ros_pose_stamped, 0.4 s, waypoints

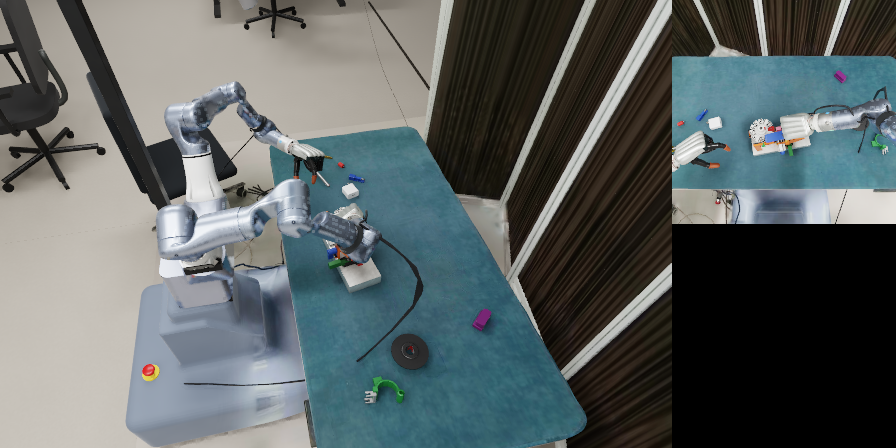R 421 -66 185, -4 -21 -98, -19 96 -20, 42, tips -23 94 112, -39 129 134, -34 77 77, -48 82 64, -65 80 58. L 313 197 208, -24 -79 -56, 65 -56 51, 65, tips -3 86 129, 11 139 149, 13 82 71, 32 78 72, 49 80 66. Camera 225 -829 1142, 12 65 -75, 98 -19 -1
right_pose: {position: {x: 0.4209, y: -0.0664, z: 0.1845}, orientation: {x: 0.095, y: -0.990, z: 0.102, w: 0.028}}
right_gripper: {position: 0.0424}
right_thumb: {thumb_x: -0.0230, thumb_y: 0.0941, thumb_z: 0.1120}
right_index: {index_x: -0.0394, index_y: 0.1292, index_z: 0.1341}
right_middle: {middle_x: -0.0343, middle_y: 0.0775, middle_z: 0.0772}
right_ring: {ring_x: -0.0475, ring_y: 0.0817, ring_z: 0.0644}
right_little: {little_x: -0.0653, little_y: 0.0803, little_z: 0.0582}
left_pose: {position: {x: 0.3127, y: 0.1967, z: 0.2081}, orientation: {x: 0.842, y: 0.265, z: -0.266, w: 0.388}}
left_gripper: {position: 0.0648}
left_thumb: {thumb_x: -0.0034, thumb_y: 0.0863, thumb_z: 0.1293}
left_index: {index_x: 0.0110, index_y: 0.1387, index_z: 0.1486}
left_middle: {middle_x: 0.0131, middle_y: 0.0816, middle_z: 0.0715}
left_ring: {ring_x: 0.0324, ring_y: 0.0784, ring_z: 0.0722}
left_little: {little_x: 0.0493, little_y: 0.0803, little_z: 0.0656}

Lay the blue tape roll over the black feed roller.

right_pose: {position: {x: 0.4226, y: -0.0619, z: 0.1808}, orientation: {x: 0.095, y: -0.990, z: 0.101, w: 0.032}}
right_gripper: {position: 0.0000}
right_thumb: {thumb_x: -0.0231, thumb_y: 0.0939, thumb_z: 0.1124}
right_index: {index_x: -0.0394, index_y: 0.1289, index_z: 0.1340}
right_middle: {middle_x: -0.0342, middle_y: 0.0775, middle_z: 0.0770}
left_pose: {position: {x: 0.3128, y: 0.1969, z: 0.2081}, orientation: {x: 0.842, y: 0.264, z: -0.266, w: 0.388}}
left_gripper: {position: 0.0701}
left_thumb: {thumb_x: -0.0034, thumb_y: 0.0869, thumb_z: 0.1288}
left_index: {index_x: 0.0110, index_y: 0.1381, index_z: 0.1486}
